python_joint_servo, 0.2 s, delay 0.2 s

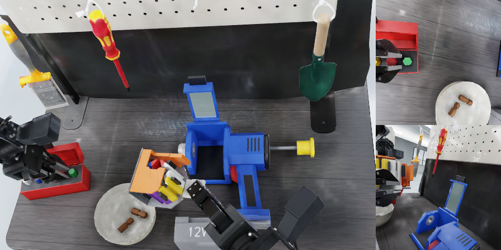R joints -22 -44 77 -96 -122 -20 16, 429 -48 165, 72 67 -17, 1 -27 -96, 7. L joints -43 38 -65 -58 2 16 -55, 499 278 62, 7 -31 -95, -98 -21 0, 13. Camera 154 -200 856, 49 23 -84, 12 -97 -19
right.servo_j([-0.377, -0.772, 1.340, -1.673, -2.130, -0.343, 0.288])
right.gripper.move(0.007)
left.servo_j([-0.749, 0.657, -1.141, -1.012, 0.031, 0.284, -0.960])
left.gripper.move(0.013)

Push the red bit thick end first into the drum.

right.gripper.move(0.000)
left.servo_j([-0.762, 0.768, -1.121, -1.262, 0.044, 0.449, -1.011])
left.gripper.move(0.006)
